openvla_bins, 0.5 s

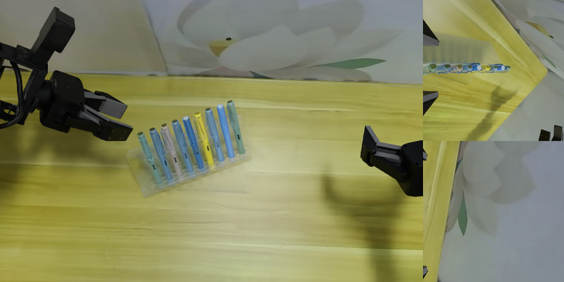R 275 -28 648, -10 -63 77, 99 -14 2, 107. L -147 -33 721, 80 28 53, 28 61 -74, 55. Camera 839, 0 -26 -97

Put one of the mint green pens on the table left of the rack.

128 128 128 128 128 128 255 143 143 146 129 127 127 79
